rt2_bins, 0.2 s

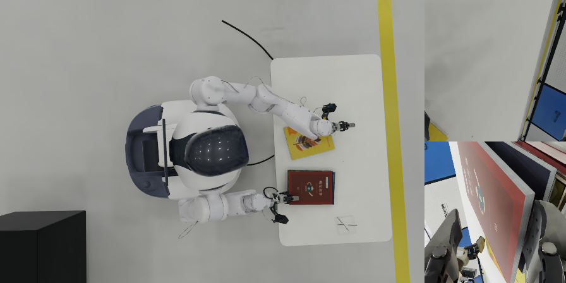R 421 -248 76, 88 -2 -47, -47 1 -88, 57. L 700 106 53, 77 7 -64, 64 6 77, 125. Camera 2 -28 2010, 1 4 -100, 100 -3 1

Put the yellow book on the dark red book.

0 135 127 129 128 162 122 75 122 127 126 127 137 132 1
